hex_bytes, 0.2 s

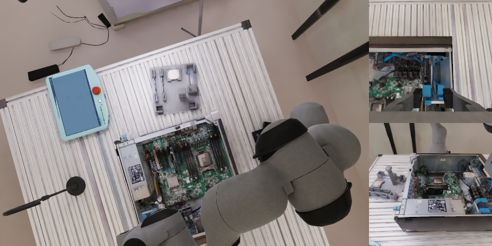R -116 946 -299, 2 99 -11, -96 -1 -29, 32. Camera 1169, 0 100 8, 100 0 0

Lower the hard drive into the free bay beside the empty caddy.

7DF7FE7B380080080091A
